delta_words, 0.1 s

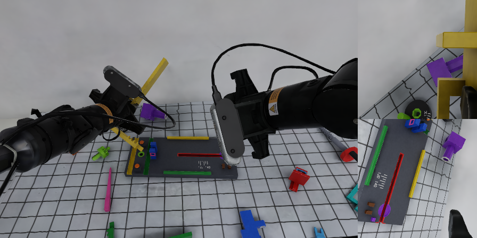R 74 306 291, -43 70 57, -24 -69 68, 27. L -133 381 412, 23 54 81, 78 39 -48, 8. Camera 577, -3 72 69, 100 4 0

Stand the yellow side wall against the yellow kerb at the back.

R right 5 down 2 near 1 tipnear 1 tipright 1 close 1 L right 32 up 16 near 7 tipaway 7 cw 10 tipleft 3 close 8
